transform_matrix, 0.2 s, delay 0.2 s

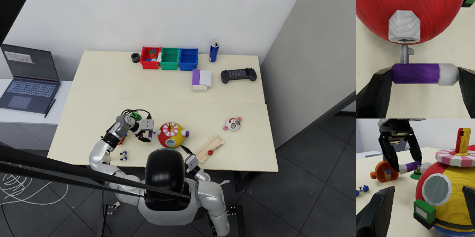R 202 -17 133, 70 71 8, 71 -70 0, 64. L 295 121 109, -3 -53 -85, -100 0 3, 59. Camera -110 -47 1058, 47 3 -88, 2 -100 -2
right matrix: -0.062 0.711 0.701 0.202 -0.058 -0.703 0.708 -0.017 0.996 0.003 0.084 0.133; gripper: 0.064
left matrix: 0.014 -1.000 -0.028 0.295 -0.850 0.003 -0.527 0.121 0.527 0.031 -0.849 0.109; gripper: 0.059

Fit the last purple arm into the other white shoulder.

right matrix: -0.063 0.710 0.701 0.202 -0.058 -0.704 0.708 -0.017 0.996 0.004 0.086 0.133
left matrix: 0.006 -1.000 -0.029 0.295 -0.851 0.010 -0.526 0.117 0.526 0.028 -0.850 0.109; gripper: 0.018
